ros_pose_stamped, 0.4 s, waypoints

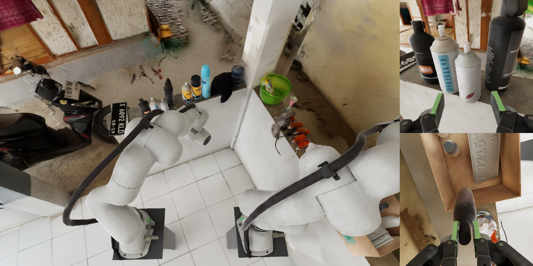R 160 -821 339, 0 0 -100, -16 99 0, 24. L 648 153 71, 72 66 -21, 67 -74 0, 72. Camera -138 -30 1186, 49 0 -87, -2 -100 -1
right_pose: {position: {x: 0.1603, y: -0.8207, z: 0.3390}, orientation: {x: 0.081, y: -0.997, z: 0.001, w: 0.002}}
right_gripper: {position: 0.0240}
left_pose: {position: {x: 0.6481, y: 0.1530, z: 0.0707}, orientation: {x: -0.725, y: -0.280, z: -0.586, w: 0.228}}
left_gripper: {position: 0.0724}

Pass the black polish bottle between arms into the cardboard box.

right_pose: {position: {x: 0.1648, y: -0.8265, z: 0.2004}, orientation: {x: 0.081, y: -0.997, z: 0.002, w: 0.003}}
right_gripper: {position: 0.0002}
left_pose: {position: {x: 0.6820, y: 0.1766, z: 0.0509}, orientation: {x: -0.719, y: -0.297, z: -0.580, w: 0.242}}
left_gripper: {position: 0.0723}
